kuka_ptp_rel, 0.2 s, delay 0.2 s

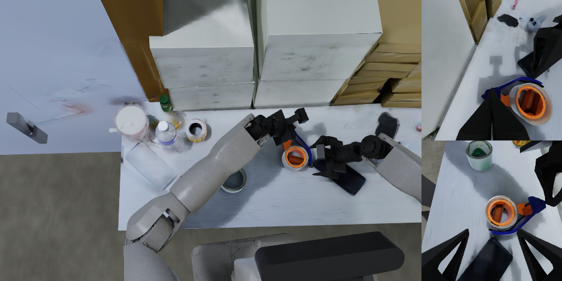R joints -2 -65 33 109 -15 -16 50, 404 -233 85, 7 62 -78, 99 -11 1, 89. L joints 32 18 -60 -86 12 38 34, 526 -181 85, 13 -70 -70, -98 -19 0, 0. Camera 187 141 1253, 27 -3 -96, -13 -99 0

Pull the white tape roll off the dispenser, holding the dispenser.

R: PTP_REL {A1 -3.04, A2 2.04, A3 2.16, A4 -1.55, A5 2.64, A6 0.08, A7 2.64}
R: GRIP(90.0)
L: PTP_REL {A1 -0.22, A2 -0.05, A3 0.02, A4 -0.07, A5 0.00, A6 0.23, A7 -0.50}
